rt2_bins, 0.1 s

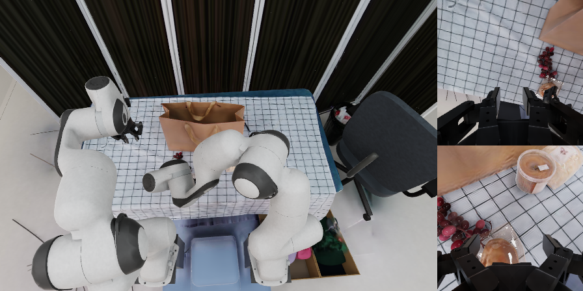R 322 113 94, 41 -37 -83, -55 -83 9, 85. L 385 335 350, 0 0 -100, 28 -96 0, 32. Camera -128 -19 1227, 48 -1 -88, 0 -100 0

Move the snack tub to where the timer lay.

0 134 122 127 123 118 119 0 128 128 128 128 128 128 159
